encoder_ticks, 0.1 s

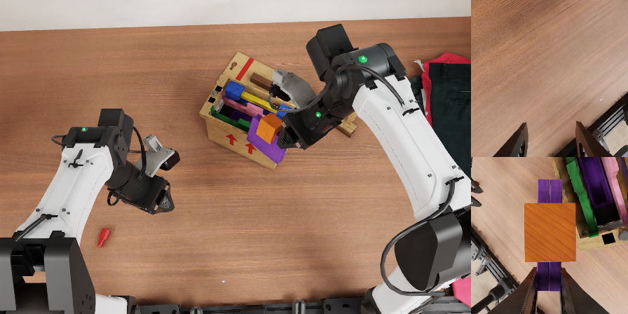R joints 17 103 98 -81 -26 -19, 313 -73 216, -5 45 -89, 59 -71 -40, 18. L joints -3 92 60 -67 22 26, 229 175 101, -16 -38 -91, -42 -81 41, 40. Camera 24 31 896, 36 -1 -93, -4 -100 0
2239,3225,3168,1132,1748,1834,18,2018,3093,2728,1284,2302,2347,40

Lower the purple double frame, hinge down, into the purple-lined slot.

2262,3274,3257,1159,1826,1740,0,2041,3164,2787,1219,2167,2345,39
